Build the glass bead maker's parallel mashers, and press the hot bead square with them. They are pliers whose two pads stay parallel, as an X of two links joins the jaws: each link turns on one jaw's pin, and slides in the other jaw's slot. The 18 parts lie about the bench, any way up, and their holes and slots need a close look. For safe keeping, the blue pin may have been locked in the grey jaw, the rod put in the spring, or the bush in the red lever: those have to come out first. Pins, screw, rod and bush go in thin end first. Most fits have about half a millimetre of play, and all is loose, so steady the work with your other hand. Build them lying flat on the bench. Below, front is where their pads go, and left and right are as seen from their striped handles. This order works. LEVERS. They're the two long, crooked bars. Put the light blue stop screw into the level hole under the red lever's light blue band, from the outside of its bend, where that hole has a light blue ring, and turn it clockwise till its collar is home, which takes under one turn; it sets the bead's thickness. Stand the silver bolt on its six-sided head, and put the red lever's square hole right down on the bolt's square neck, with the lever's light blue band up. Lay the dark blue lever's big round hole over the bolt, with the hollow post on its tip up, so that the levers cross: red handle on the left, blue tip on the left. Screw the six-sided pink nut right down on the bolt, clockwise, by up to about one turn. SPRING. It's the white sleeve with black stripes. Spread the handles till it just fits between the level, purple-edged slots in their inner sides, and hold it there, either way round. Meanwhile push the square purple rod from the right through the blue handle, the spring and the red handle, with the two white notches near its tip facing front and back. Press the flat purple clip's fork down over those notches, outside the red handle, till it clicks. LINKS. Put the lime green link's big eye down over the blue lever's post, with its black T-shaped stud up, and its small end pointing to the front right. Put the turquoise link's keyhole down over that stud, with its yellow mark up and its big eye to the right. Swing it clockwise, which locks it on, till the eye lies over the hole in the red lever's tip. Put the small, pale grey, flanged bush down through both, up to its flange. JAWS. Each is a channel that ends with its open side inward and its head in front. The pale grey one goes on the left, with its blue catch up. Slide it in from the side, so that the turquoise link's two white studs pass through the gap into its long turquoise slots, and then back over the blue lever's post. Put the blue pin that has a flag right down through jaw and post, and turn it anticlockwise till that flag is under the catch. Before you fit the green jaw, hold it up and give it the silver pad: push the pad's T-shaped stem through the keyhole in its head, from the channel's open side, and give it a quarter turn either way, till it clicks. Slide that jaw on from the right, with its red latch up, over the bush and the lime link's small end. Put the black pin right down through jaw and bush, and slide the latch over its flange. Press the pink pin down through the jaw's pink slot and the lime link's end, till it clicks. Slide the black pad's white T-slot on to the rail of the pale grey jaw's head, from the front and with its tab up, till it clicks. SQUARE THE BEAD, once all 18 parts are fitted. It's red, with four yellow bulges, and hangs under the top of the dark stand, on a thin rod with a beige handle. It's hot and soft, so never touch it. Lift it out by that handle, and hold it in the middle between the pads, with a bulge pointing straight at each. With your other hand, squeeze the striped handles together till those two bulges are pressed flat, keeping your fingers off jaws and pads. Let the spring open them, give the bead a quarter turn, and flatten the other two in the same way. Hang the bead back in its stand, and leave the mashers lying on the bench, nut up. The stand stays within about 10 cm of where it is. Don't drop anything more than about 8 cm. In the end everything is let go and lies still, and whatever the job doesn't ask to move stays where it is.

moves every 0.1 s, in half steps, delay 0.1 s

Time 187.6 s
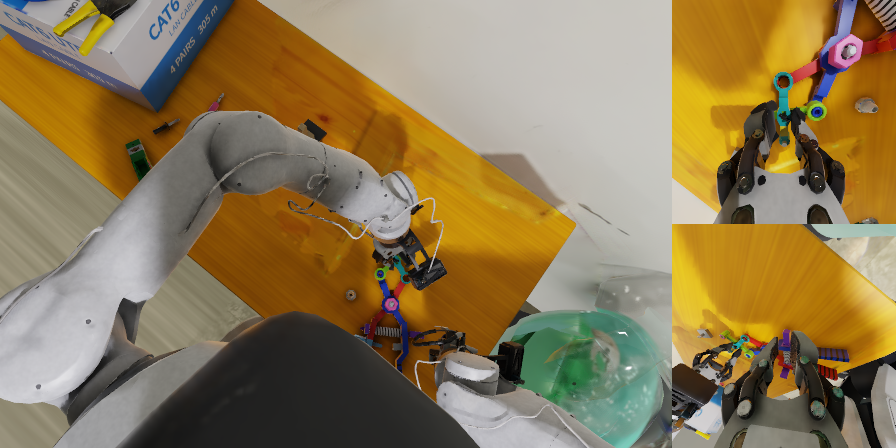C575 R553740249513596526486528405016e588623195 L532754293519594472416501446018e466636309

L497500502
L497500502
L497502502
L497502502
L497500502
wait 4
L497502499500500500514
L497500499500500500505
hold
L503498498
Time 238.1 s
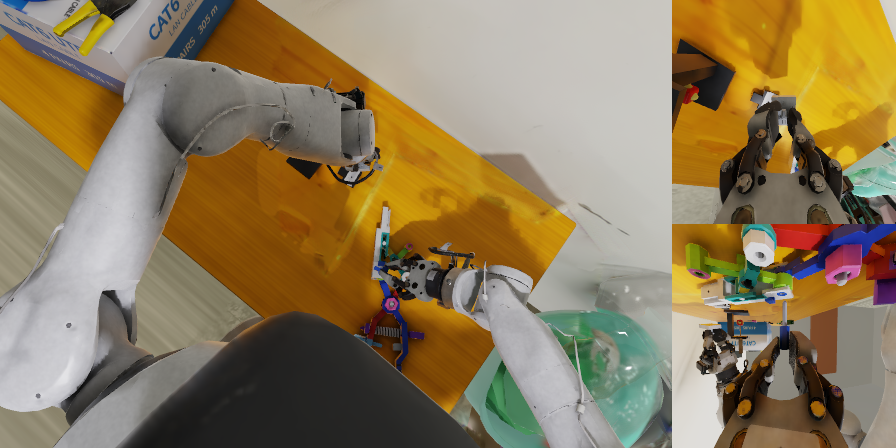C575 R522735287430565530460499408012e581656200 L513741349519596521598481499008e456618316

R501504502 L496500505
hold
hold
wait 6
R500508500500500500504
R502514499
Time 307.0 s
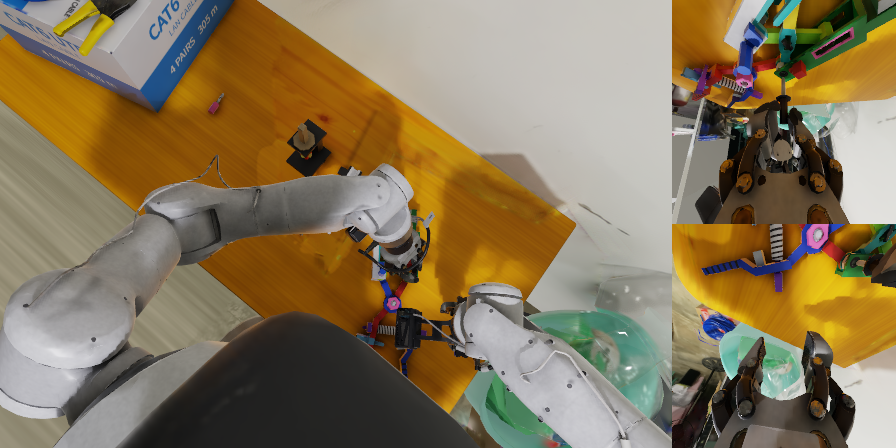C575 R555728257500600500511500599053e587621199 L539735284537586466570498571011e437678297

Le500488514
Le500488514
L499502506
hold
hold
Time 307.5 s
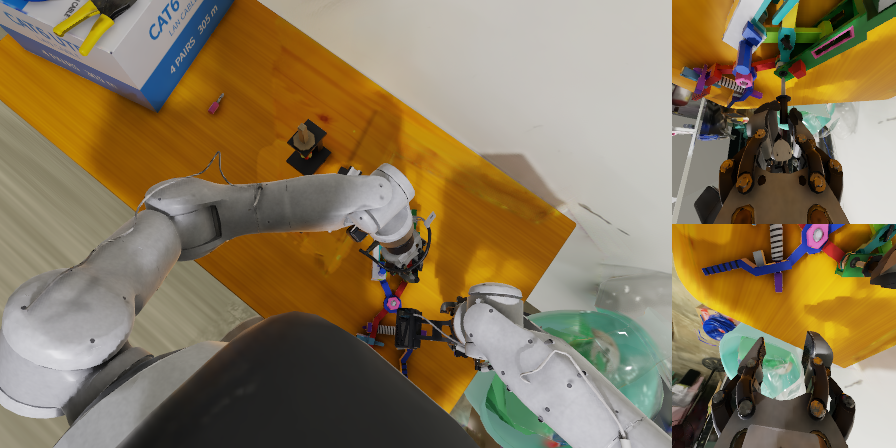C575 R555728257499600500511500599053e587621200 L539736284536587465571499571011e438677298

hold
hold
hold
hold
hold
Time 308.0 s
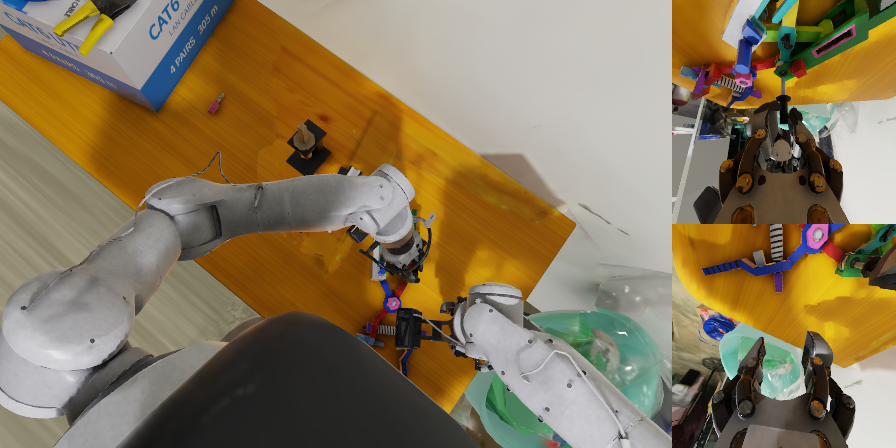C575 R555728257499600500511500599053e587621200 L540736283537586465570499571011e438677298

L498506501500500500506
L498512501
L497516502
L499516498e504478521
L501512497e505474526
L496512505
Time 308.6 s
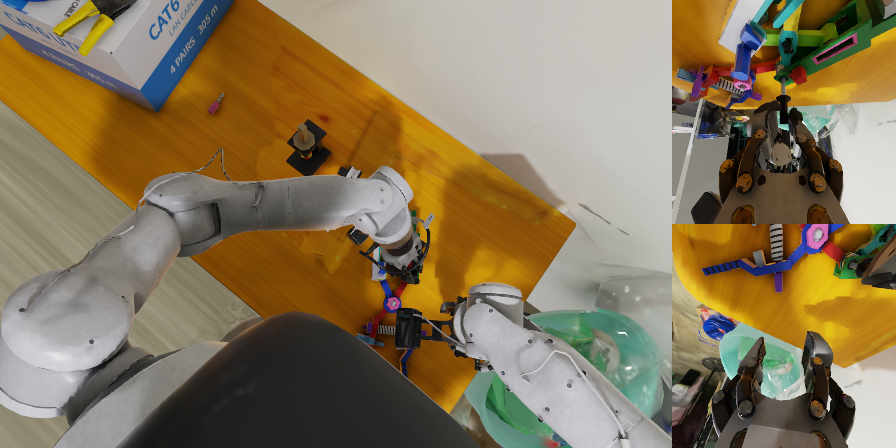C575 R555728257499600500511500599053e587621200 L540738283537586465570499571011e438675300

L497512502
L498508501
L499504498e504490509
Le504490509
hold
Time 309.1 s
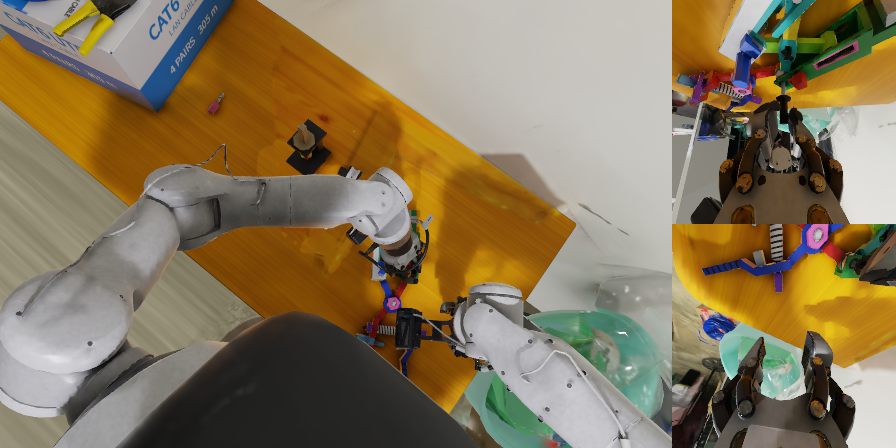C575 R555728257499600500511500599053e587621200 L540740284537586465570499571011e438673302

hold
hold
L500506500501500502500
L502510499
L502514499
L502516499e509486511
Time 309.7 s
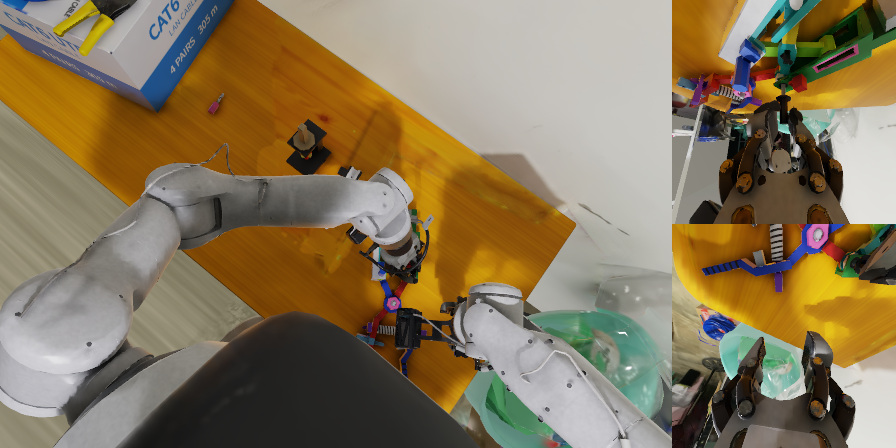C575 R555728257499600500511500599053e587621200 L540741284536587466570499571011e439673302

L499512498e508480516
L497510502
L498512501
L498512501
L500514500
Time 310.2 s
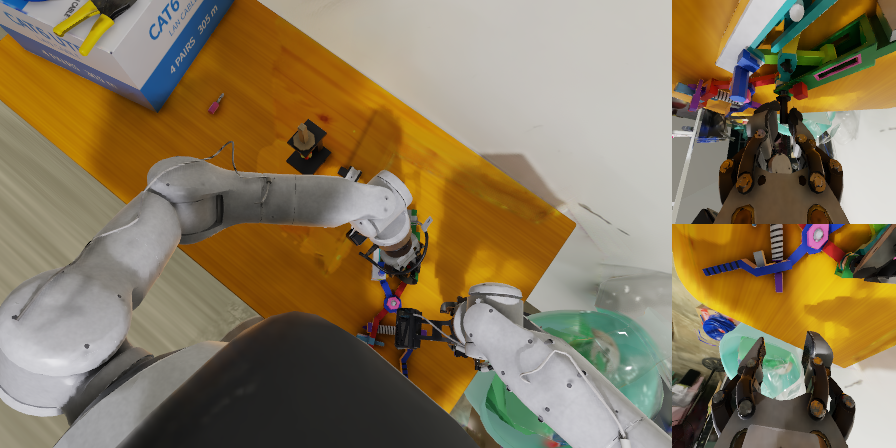C575 R555728257499600500511500599053e587621200 L540744284536587466570499571011e440670304

L500514500e510488508
L499514498e509484511
L498506501
L498504501
L498504501
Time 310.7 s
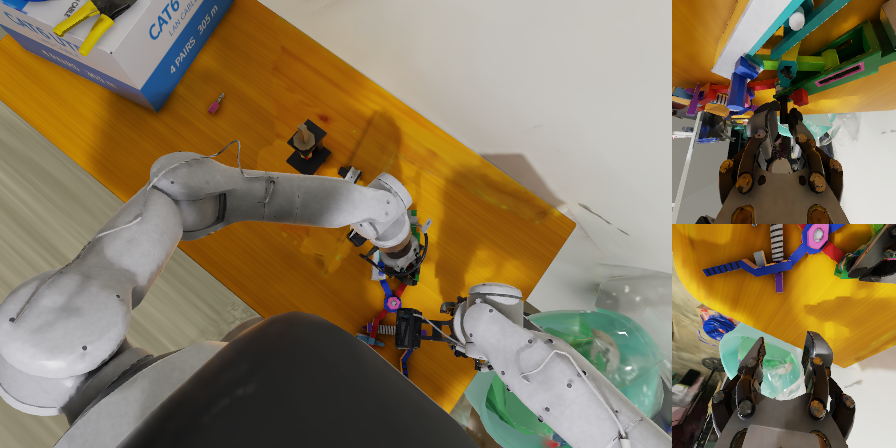C575 R555728257499600500511500599053e587621200 L540746283536587465571499571011e441669305

L498504501
L498504501
L497504502
L498504501
L498504501
L498504501
L498504501
L498504501
L497504502
L497504502
L498504501501500502514
L498504501501500502507
L499500498
L502496496
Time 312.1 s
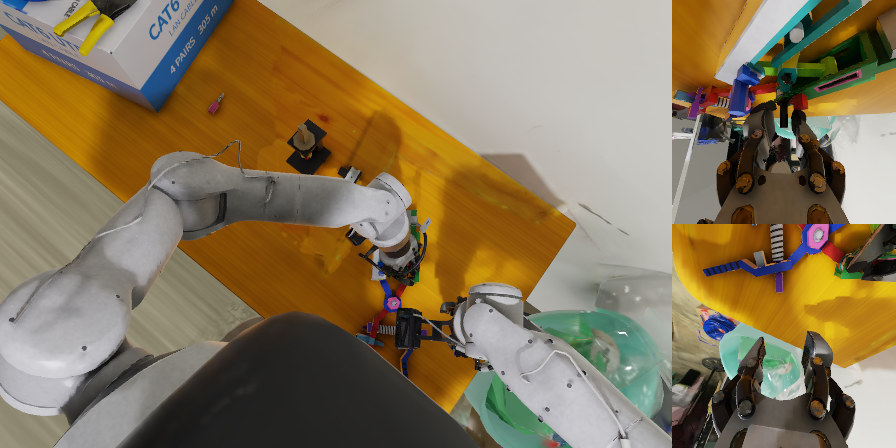C575 R555728257499600500511500599053e587621200 L539747284535587466570499571019e441669305

L502496496
hold
hold
L499492503500500500510
L496488505500500500510
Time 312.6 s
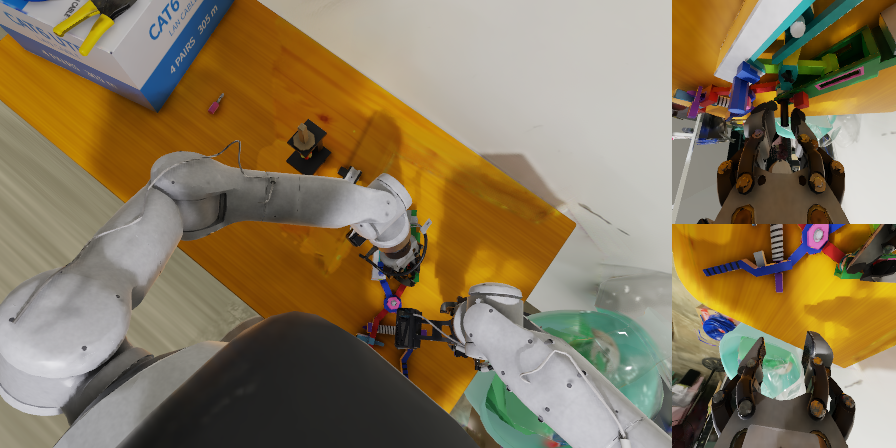C575 R555728257499600500511500599053e587621200 L539746283535587466571499571020e440669305

L483472521500496500506
L467460534501492502500
R492506517 L456474546501484502500
R483512533e482502541 L450494548500478500500e440480521
R479516541e477506549 L441508549499476503500e435484515
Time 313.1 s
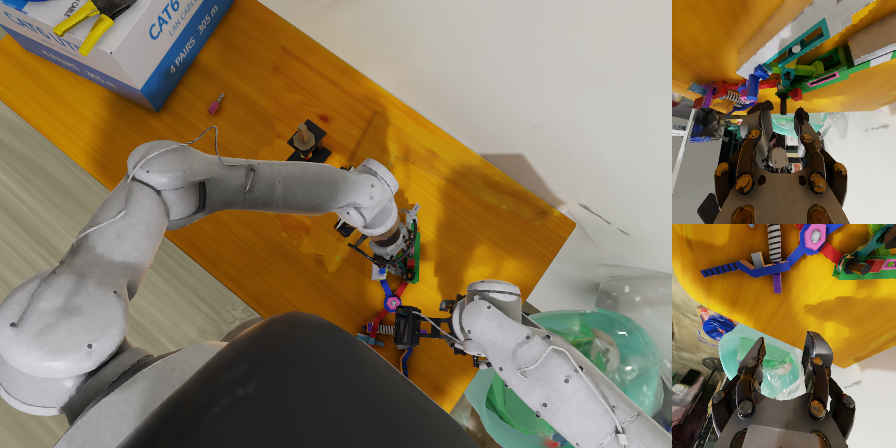C575 R554729259499600500511500599053e586621202 L533740290538587469564500577027e432666309

R490512524 L458508531499486503500
R486516533 L462506530499484503500
R476520550 L454504538499478503500
R468522560 L440506550499476503500
R479516541 L461504531498486501500
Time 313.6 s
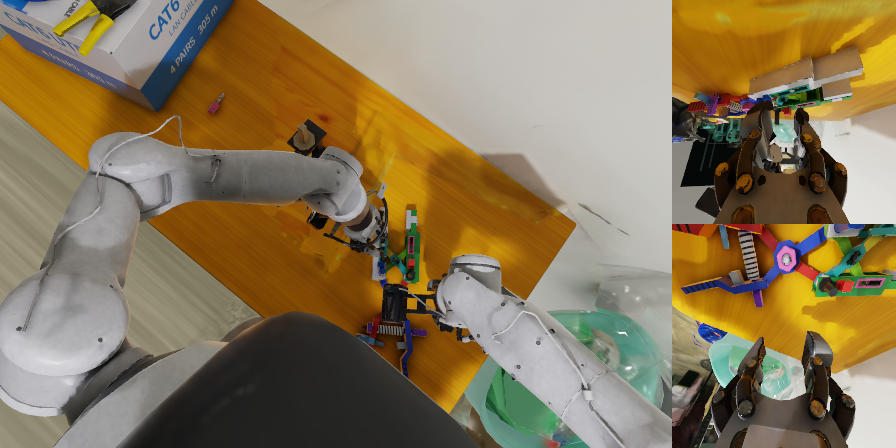C575 R549733269500600500511500599053e580624213 L521742301541588476549501587027e420663311

R479516541 L462504530499484503500
R474520551 L455504540501478502500
R466524561 L440508550499476503500
R478516539 L461504531498484501500
R482512531500498500500 L462504533501484502505
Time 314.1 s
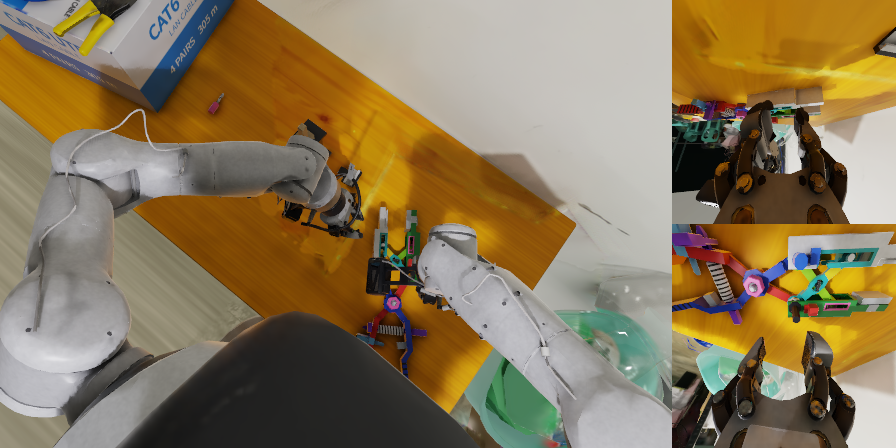C575 R543737282500600500511500599053e572630223 L510743311543589483533502594027e408660310

R485514534 L454504538498480501505
R479516541 L441508549499476503500
R486510526 L462504533499484503500
R492504510 L462504530499484503500
Re491488508 L453504541499478503500
